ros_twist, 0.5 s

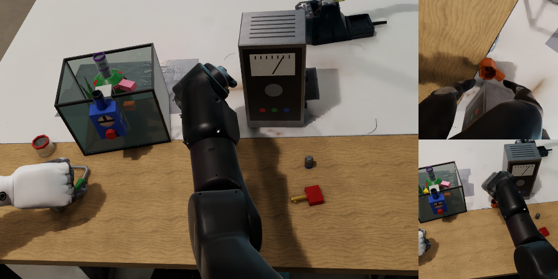R 589 -5 59, 11 -15 -98, 83 56 1, 40, tips -19 72 181, -20 135 190, -26 87 129, -44 91 126, -64 96 121. L 407 263 46, 67 5 -74, -2 -100 -8, 29, tips 10 96 158, 9 155 163, 19 114 109, 37 109 105, 54 114 103. Camera 12 -189 710, 60 23 -76, 19 -97 -14

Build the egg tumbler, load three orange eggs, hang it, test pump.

right_twist: {linear: {x: 0.000, y: 0.000, z: 0.000}, angular: {x: 0.00, y: 0.00, z: 0.00}}
right_gripper: {position: 0.045}
right_thumb: {thumb_x: 0.000, thumb_y: 0.000, thumb_z: 0.000}
right_index: {index_x: 0.000, index_y: 0.000, index_z: 0.000}
right_middle: {middle_x: 0.000, middle_y: 0.000, middle_z: 0.000}
right_ring: {ring_x: 0.000, ring_y: 0.000, ring_z: 0.000}
right_little: {little_x: 0.000, little_y: 0.000, little_z: 0.000}
left_twist: {linear: {x: 0.002, y: 0.008, z: -0.004}, angular: {x: 0.03, y: -0.01, z: 0.01}}
left_gripper: {position: 0.034}
left_thumb: {thumb_x: 0.000, thumb_y: 0.000, thumb_z: 0.000}
left_index: {index_x: 0.000, index_y: 0.000, index_z: 0.000}
left_middle: {middle_x: 0.000, middle_y: 0.000, middle_z: 0.000}
left_ring: {ring_x: 0.000, ring_y: 0.000, ring_z: 0.000}
left_little: {little_x: 0.000, little_y: 0.000, little_z: 0.000}
